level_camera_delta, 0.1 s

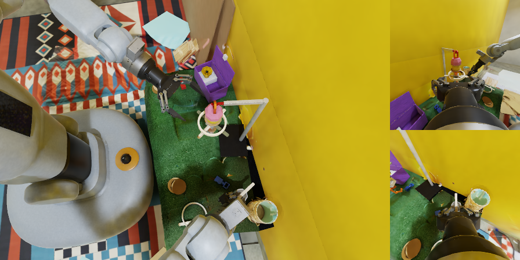R 154 774 47, 43 82 36, 64 0 -77, 20. L 1 605 292, 78 31 -55, -58 1 -82, 99. Camera 848, 0 94 35, 100 0 0

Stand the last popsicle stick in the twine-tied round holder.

R497495499500500500501 L500500500500500500502
